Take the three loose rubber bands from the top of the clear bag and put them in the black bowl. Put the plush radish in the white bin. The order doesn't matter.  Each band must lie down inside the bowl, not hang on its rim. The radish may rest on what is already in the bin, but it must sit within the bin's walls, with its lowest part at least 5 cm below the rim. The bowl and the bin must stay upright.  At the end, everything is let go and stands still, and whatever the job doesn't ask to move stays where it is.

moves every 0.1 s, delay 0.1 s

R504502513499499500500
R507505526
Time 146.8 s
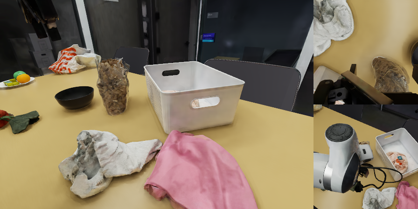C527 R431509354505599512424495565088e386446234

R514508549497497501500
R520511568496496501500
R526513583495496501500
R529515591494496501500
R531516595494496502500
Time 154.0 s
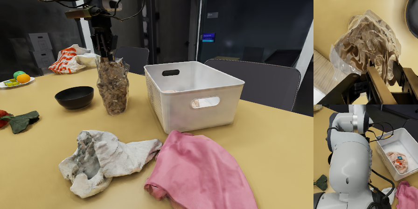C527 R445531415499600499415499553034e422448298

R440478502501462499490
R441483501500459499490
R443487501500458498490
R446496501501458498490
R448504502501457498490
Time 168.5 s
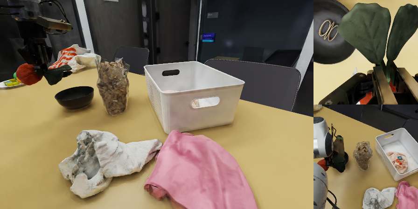C527 R395536389493600493496493400019e403439277

R575459525506500497490
R577463526506500497490
R579466527506500496490
R580470529506500496490
R581475531506499497490
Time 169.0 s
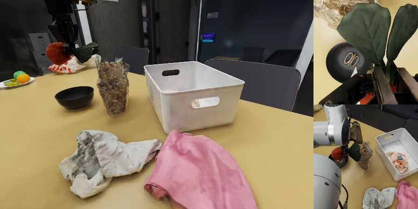C527 R424520395500600503492503400019e405439276

R583481533506499497490
R585486535505499498490
R587493537506499497490
R588497540506499497490
R589504542507499497490
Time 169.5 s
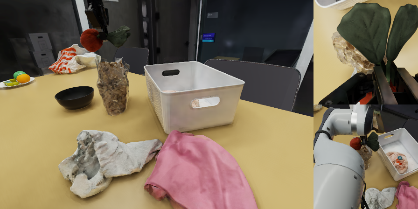C527 R456510402508599510490510401019e413440281

R590508543508499497490
R591515544508499497490
R592519543508500497490
R592526543508500497490
R591531543508500496490
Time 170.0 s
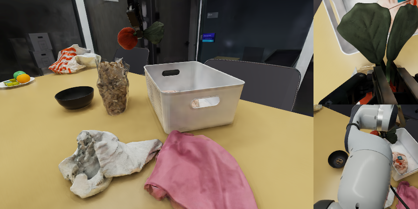C527 R488511410514597517489519402019e427446290

R588538541507499497490
R585543540506498498490
R571544536505498499490
R560543533504498500490
R542536527503498500490
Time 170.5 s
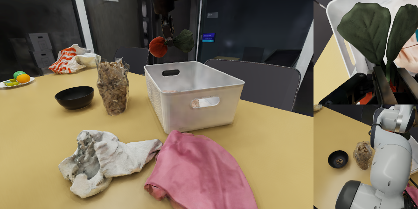C527 R516521418519596522488525404019e441456300

R529528523502498500490
R518519518502498500490
R512513514502498499490
R508511512
R506511511
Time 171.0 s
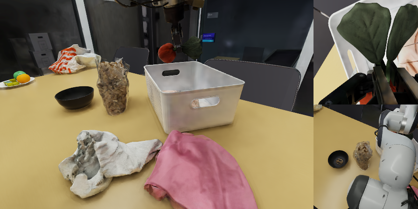C527 R524527422518596523488526404019e447463305

R506512510
R506513509
R506512509
R505509507
R503504505
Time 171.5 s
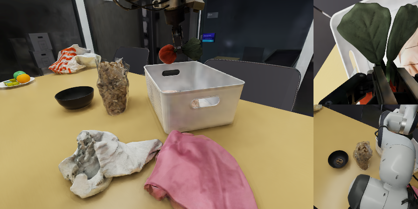C527 R525529424519595524489526404019e448464306

R501500502
R500497500
R499497499
R499498498
R499500497
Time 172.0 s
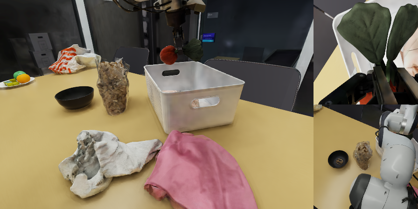C527 R526530425519595525490527404019e449466307

R498500497
R498500497
R498500497
R498500497
R498500497
R502514500
R506528503499501501490
R512547508500502501490
R518561513
R517571515501503501490
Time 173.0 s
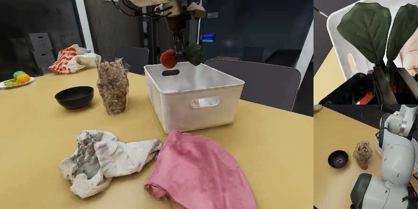C527 R527537425518596524489526404019e451468308

R514574514501503500490
R510571512502503500490
R506566510502502499490
R504552507
R503540505
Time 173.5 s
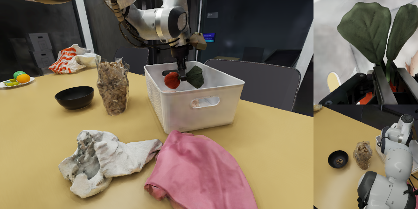C527 R530563427517596524489526404019e456478313

R502526504
R502518504501503499490
R502510503501503499490
R502506503
R503504503
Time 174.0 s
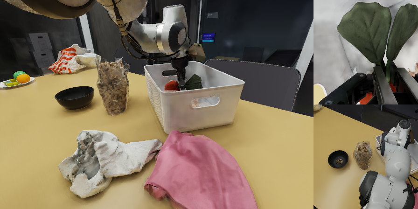C527 R530572428517596523489526404019e457482314

R503503503
R503503503
R502503503
R501503502
R501502501
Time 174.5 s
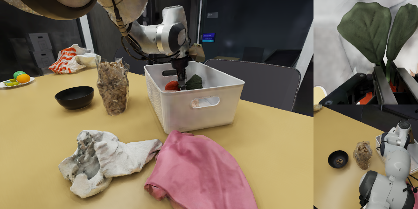C527 R531573428518595524487526404019e457482315

hold
hold
hold
hold
R500499500500500500526
R500499500500500500526
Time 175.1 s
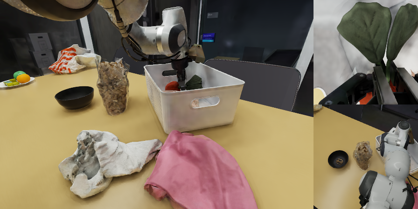C527 R531573429518595524487527405019e457482315

R500499500500500500526
R500499500500500500518
R500499500500500500509
hold
hold
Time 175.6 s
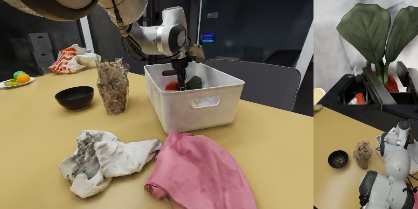C527 R531573429518595524487527405045e457482315

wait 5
R498485498
R497470496
R494448492
R489432486
R483424478499500502513
